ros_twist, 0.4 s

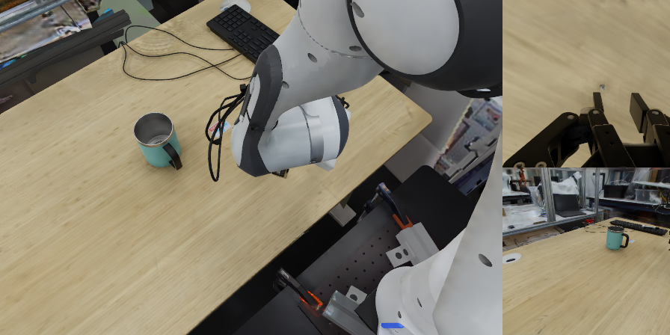R 376 -37 50, -3 1 -100, -48 88 2, 32. Camera 117 286 842, 35 -29 -89, -64 -77 0

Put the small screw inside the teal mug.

twist: {linear: {x: -0.006, y: -0.006, z: -0.031}, angular: {x: 0.00, y: 0.00, z: 0.03}}
gripper: {position: 0.032}
